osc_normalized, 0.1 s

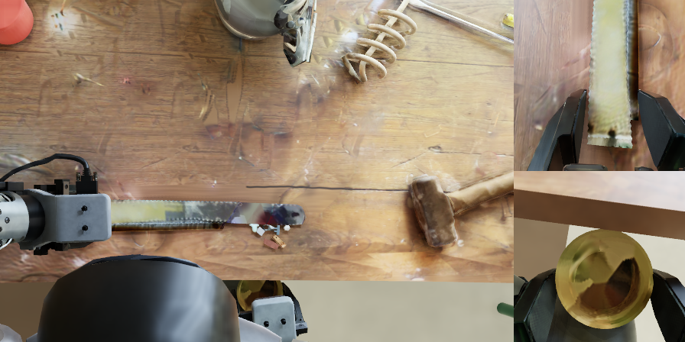R 30 -134 -54, 69 10 -72, 13 -99 0, 60. L 129 79 13, 3 -58 -81, -100 -5 0, 39. Camera 147 7 853, 5 -14 -99, 3 -99 15

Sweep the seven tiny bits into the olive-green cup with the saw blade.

[0.000, 0.000, 0.000, 0.000, 0.000, 0.000, -0.13, -0.015, -0.001, 0.002, 0.000, 0.000, 0.000, 0.13]
